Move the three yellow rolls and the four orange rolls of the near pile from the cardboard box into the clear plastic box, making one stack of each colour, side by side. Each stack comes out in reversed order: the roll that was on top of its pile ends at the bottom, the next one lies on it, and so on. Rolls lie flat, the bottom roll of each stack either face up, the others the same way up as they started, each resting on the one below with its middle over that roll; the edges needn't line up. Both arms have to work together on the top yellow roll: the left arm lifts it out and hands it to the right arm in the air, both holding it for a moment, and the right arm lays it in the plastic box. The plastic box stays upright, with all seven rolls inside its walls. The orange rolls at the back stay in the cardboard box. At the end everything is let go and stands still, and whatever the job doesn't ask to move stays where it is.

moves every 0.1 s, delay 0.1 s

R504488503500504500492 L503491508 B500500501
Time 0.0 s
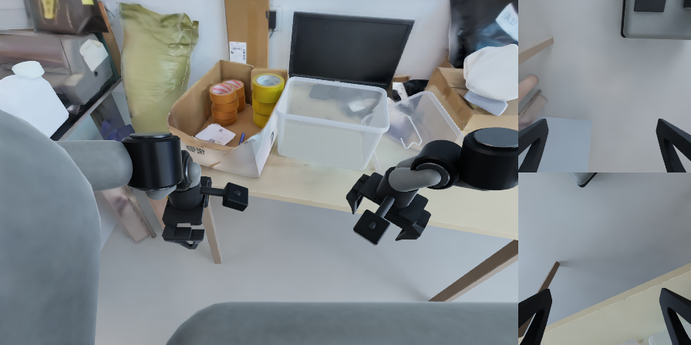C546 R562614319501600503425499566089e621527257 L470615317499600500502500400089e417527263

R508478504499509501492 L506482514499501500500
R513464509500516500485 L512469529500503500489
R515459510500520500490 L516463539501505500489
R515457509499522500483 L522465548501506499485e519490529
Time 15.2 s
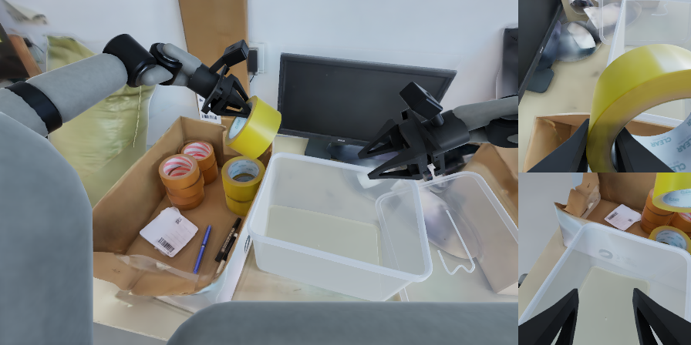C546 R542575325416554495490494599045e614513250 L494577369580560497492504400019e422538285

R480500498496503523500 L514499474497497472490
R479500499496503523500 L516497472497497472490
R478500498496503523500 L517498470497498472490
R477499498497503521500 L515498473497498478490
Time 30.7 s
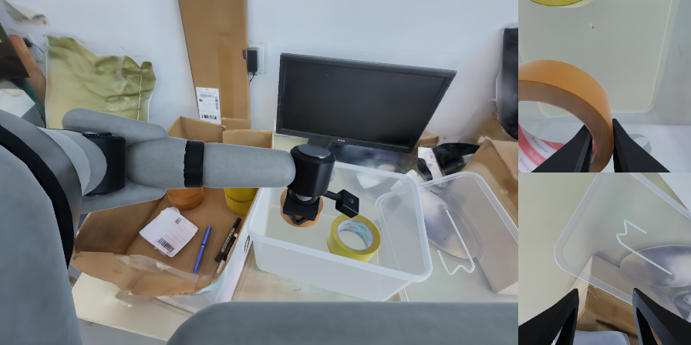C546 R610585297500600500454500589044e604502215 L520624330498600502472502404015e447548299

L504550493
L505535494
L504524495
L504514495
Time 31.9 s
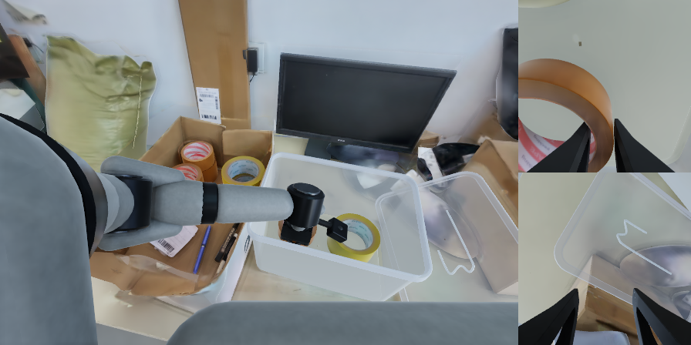C546 R610585297500600500454500589044e604502215 L520648330498600501472501404028e451563296

L503501496499501499507
L502501495
L502501495
L501502497
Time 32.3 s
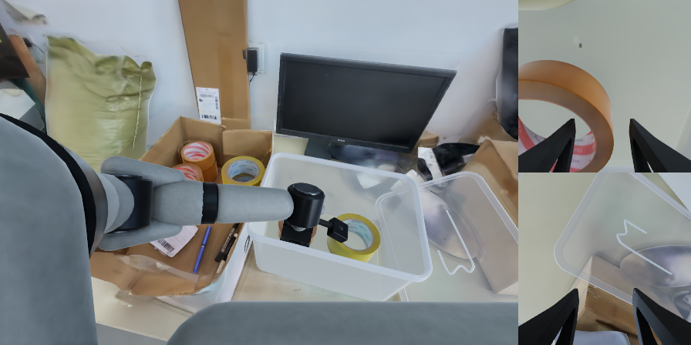C546 R610585297500600500454500589044e604502215 L520648330499600502472501404044e451563296

L500502498
hold
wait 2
L500487500
L500474500
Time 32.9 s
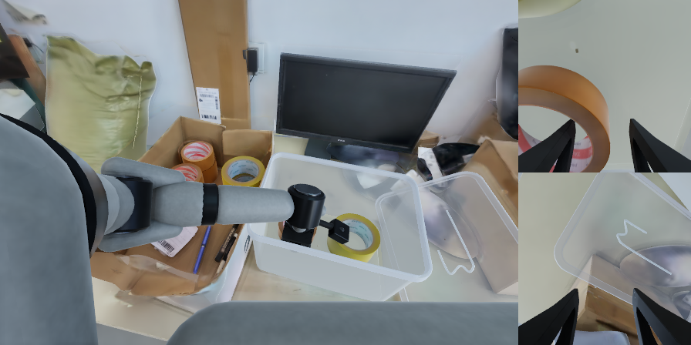C546 R610585297500600500454500589044e604502215 L521648329500600501471501404044e451562296

L499453501
L495441503
L494432504
L494429505
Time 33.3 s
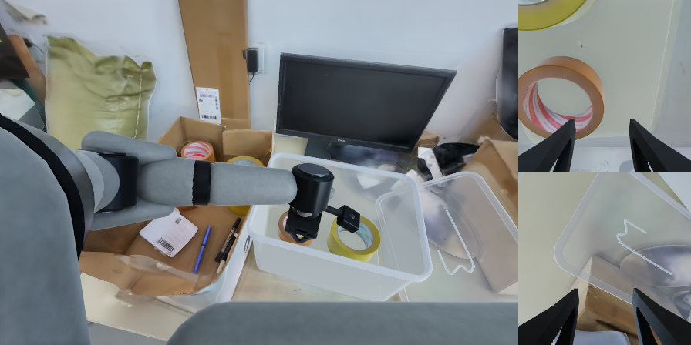C546 R610585297500600500454500589044e604502215 L522634327501600500470500405044e449555298

L486430508
L478433509
L459445516500500501500
L448456519
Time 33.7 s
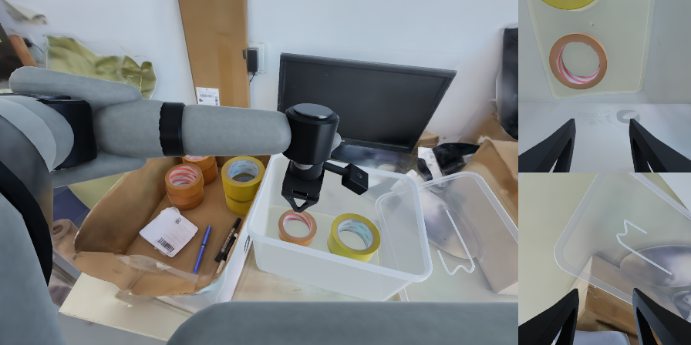C546 R610585297500600500454500589044e604502215 L519606329501600501471501404044e444537299

L434475522499499502500
L429487522499500502500
L428495521
L428499522499499501500e473484467
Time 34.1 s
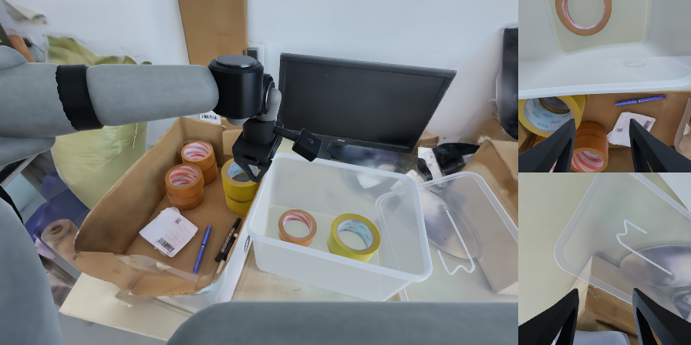C546 R610585297500600500454500589044e604502215 L498594339501600502466502406044e428526287

L428503521498499501500e480487471
L429499524500500501500
L431498525
L431503523500500501500
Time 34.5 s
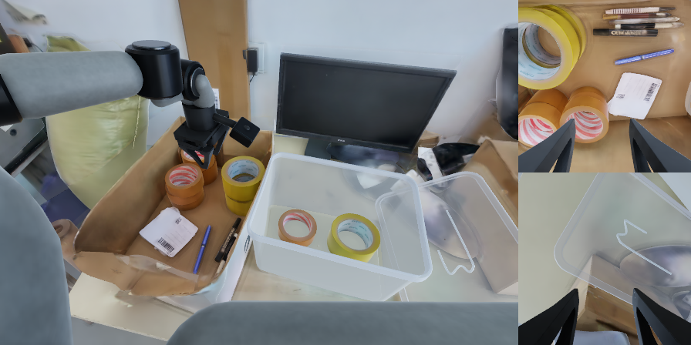C546 R610585297500600500454500589044e604502215 L468593349500600501464501407044e418521275

L436518519
L442528517499500500500
L462538510
L477543506
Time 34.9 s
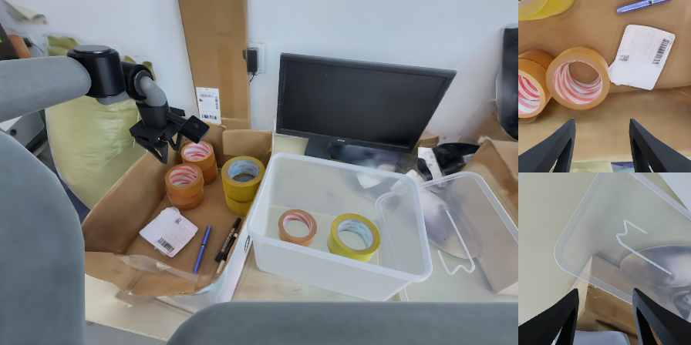C546 R610585297500600500454500589044e604502215 L443600357500600501464501407044e416524273

L495535502
L503526502500502499500
L502511502
L500502502
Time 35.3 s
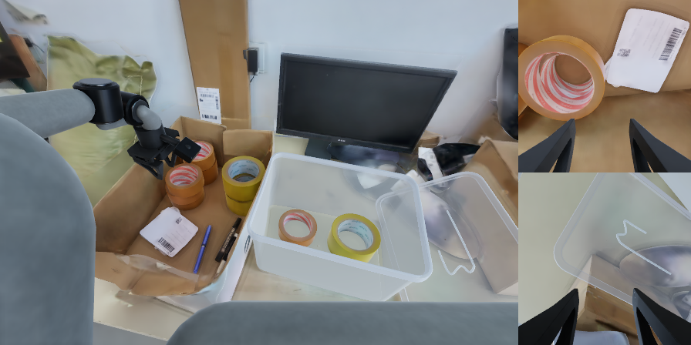C546 R610585297500600500454500589044e604502215 L439613358500600500463500407044e416530275

L500499502
L500499502
L500499502
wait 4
L503513500
L506525500
L508539497
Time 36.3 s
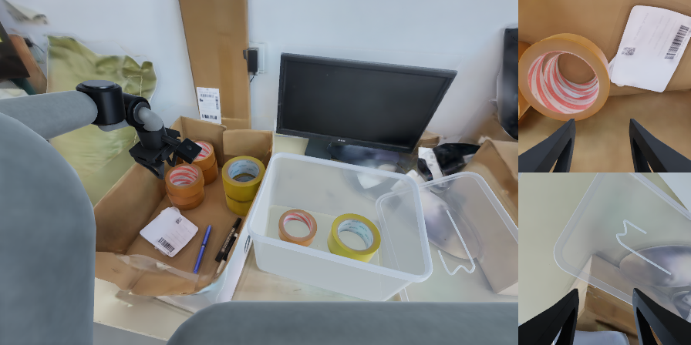C546 R610585297500600500454500589044e604502215 L439614359500600501462501407044e416531276

L506544496
L502537495
L501528495
L500514497499499501487
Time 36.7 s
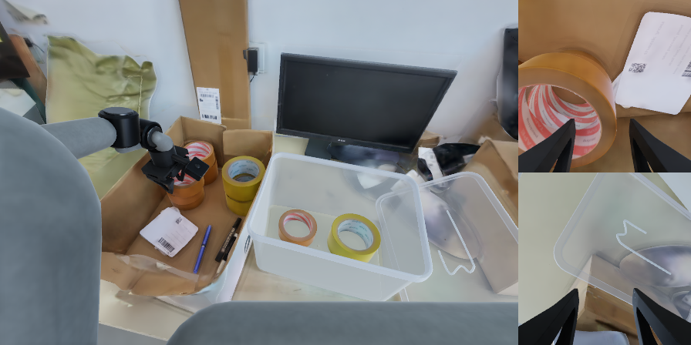C546 R610585297500600500454500589044e604502215 L442629359500600501462501407044e418539279

L501506498500500501487
L501503498500500500492
L500502498
L500502497
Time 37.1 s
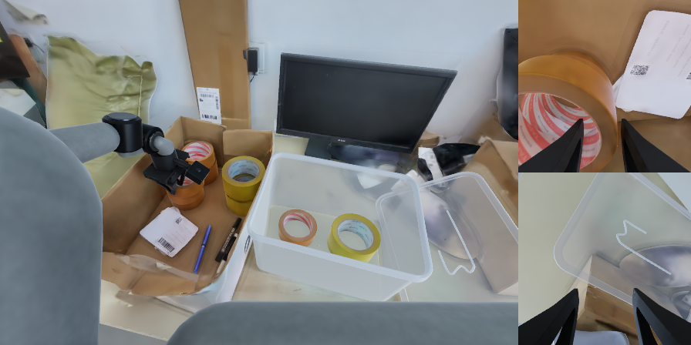C546 R610585297500600500454500589044e604502215 L441630359500600502462501407030e418541279

L500502497
L500502497499500500469
L500502498499500500469
L500501499499500500483
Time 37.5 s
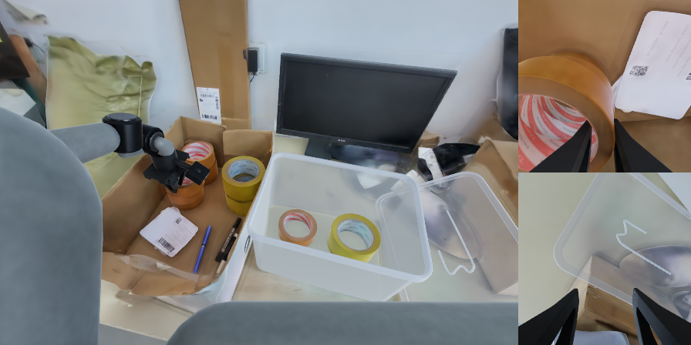C546 R610585297500600500454500589044e604502215 L442631359500600501462501407016e418541279

L499501499499500500486
L500501499500500500486
L500501499500499500486
hold
hold
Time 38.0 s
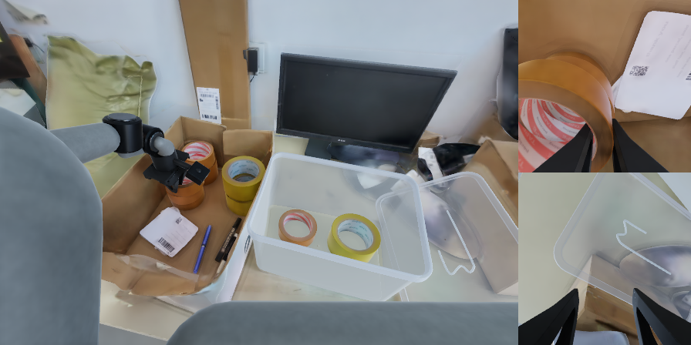C546 R610585297500600500454500589044e604502215 L442631359500600501462501407015e418540279

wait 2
L500489499
L500478499
L500455501
L497434507
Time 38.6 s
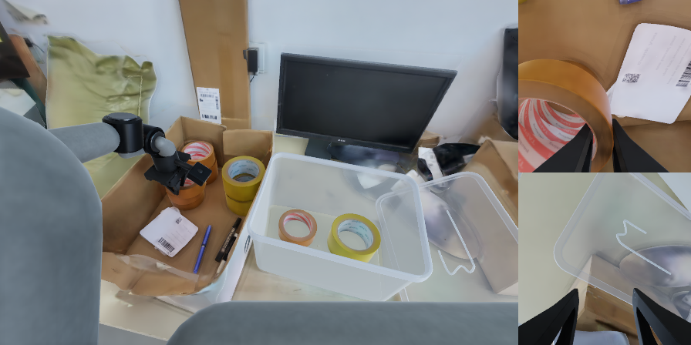C546 R610585297500600500454500589044e604502215 L443628356501600498462499407015e418538278

L506422507504499502490
L516422502503499501490
L536437492502499501490
L547451486
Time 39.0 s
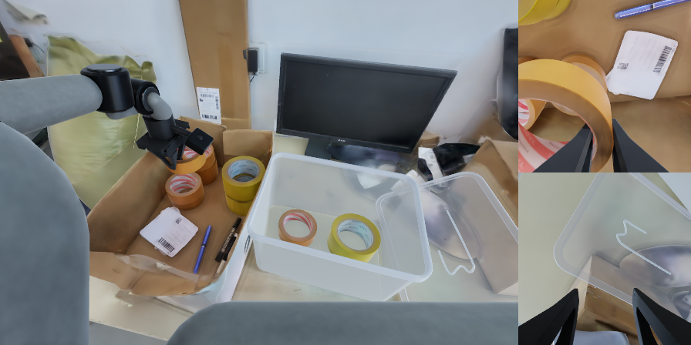C546 R610585297500600500454500589044e604502215 L449603355500600500464500407015e416526275

L560471479501499500490
L564483479
L569490479502500500490
L572492479502500500490
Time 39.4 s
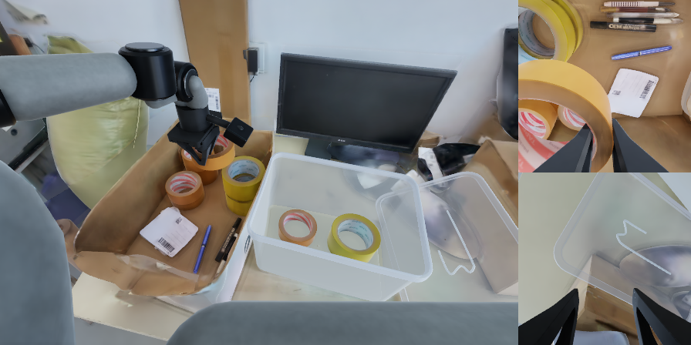C546 R610585297500600500454500589044e604502215 L471594346500600499468499405015e419522276

L572491480502500500490
L572491481502500500490
L571492480
L571493479502501500490
